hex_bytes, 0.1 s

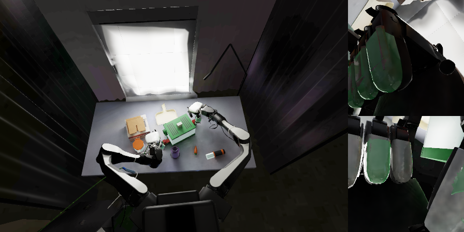R 118 1203 686, -57 73 -38, 48 -8 -87, 45, tips 47 106 71, 48 37 75, 23 73 8, 36 71 -7, 49 71 -22. L -124 1208 507, 56 74 38, -43 -13 89, 42, tips 27 -107 77, 27 -37 80, 18 -73 13, 35 -70 1, 50 -70 -13. Camera 1280, -2 86 51, 100 2 0

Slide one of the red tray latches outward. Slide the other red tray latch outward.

80080080080080080076B8008008008008008008008008008008008008008008007F67FC8147F97FD7DE7E0800800800800800800800800800800800800800800800
